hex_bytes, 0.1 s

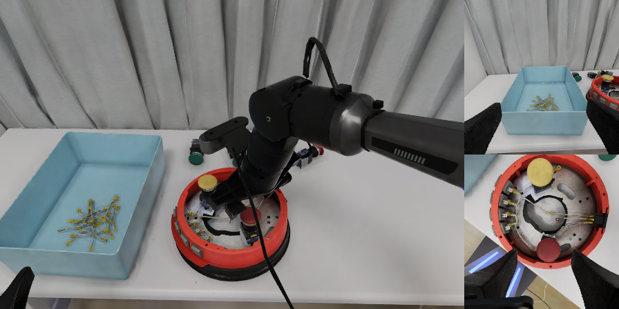R 24 405 346, -15 97 20, 80 0 60, 66. L -302 358 185, 3 13 99, 100 1 -3, 101. Camera 552, 0 66 75, 100 1 0

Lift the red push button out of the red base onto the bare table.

7E680881580180480957B800800800800800800000
